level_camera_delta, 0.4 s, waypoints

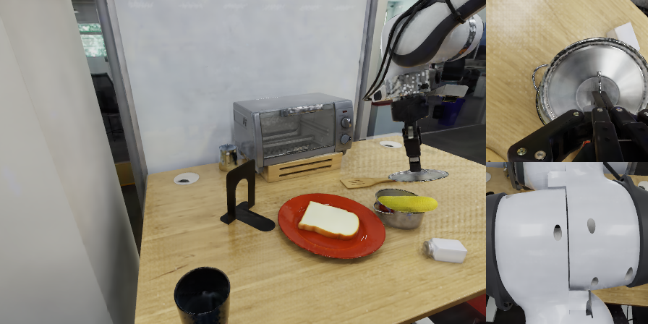R 409 277 559, 15 94 -31, -57 -17 -80, 3. Camera 433, -1 41 91, 100 3 0

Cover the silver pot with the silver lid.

R495501503497504494497
